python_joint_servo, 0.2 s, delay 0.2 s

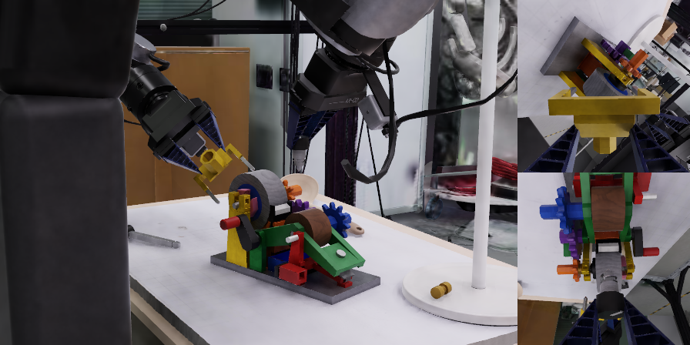R joints -43 -36 39 -102 -74 80 37, 296 -2 204, -13 47 -87, -96 -28 -1, 26. L joints 7 54 -16 -89 123 58 68, 248 198 150, 26 -82 -51, 72 -18 66, 50. Camera -261 -909 385, 47 86 -21, 88 -48 0
right.servo_j([-0.747, -0.627, 0.681, -1.774, -1.293, 1.395, 0.638])
right.gripper.move(0.026)
left.servo_j([0.119, 0.943, -0.287, -1.552, 2.149, 1.005, 1.194])
left.gripper.move(0.050)

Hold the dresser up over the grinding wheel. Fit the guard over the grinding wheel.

right.servo_j([-0.749, -0.624, 0.681, -1.772, -1.292, 1.395, 0.638])
right.gripper.move(0.000)
left.servo_j([0.166, 0.905, -0.277, -1.518, 2.243, 1.062, 1.021])
left.gripper.move(0.008)
